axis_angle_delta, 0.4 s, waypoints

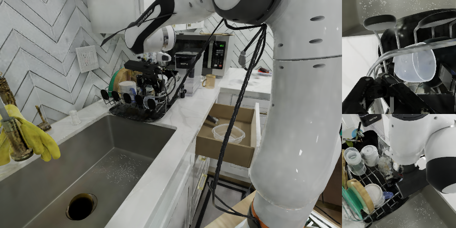R 619 33 107, 4 2 -100, 87 48 5, 68. Camera -103 368 426, 75 -47 -46, -53 -85 0

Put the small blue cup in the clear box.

position: 0.0 -0.1 -0.8; rotation: 0.06 0.20 0.98 0.4; gripper: 6.9
